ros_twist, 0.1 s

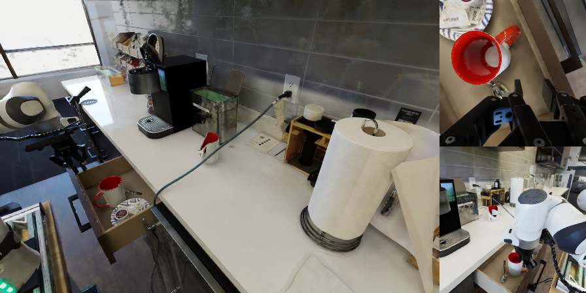R 229 294 204, 12 -29 -95, -89 39 -23, 30. Camera 244 -578 749, 53 65 -55, 77 -63 0

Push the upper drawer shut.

twist: {linear: {x: -0.059, y: -0.032, z: -0.002}, angular: {x: 0.13, y: -0.20, z: -0.71}}
gripper: {position: 0.025}
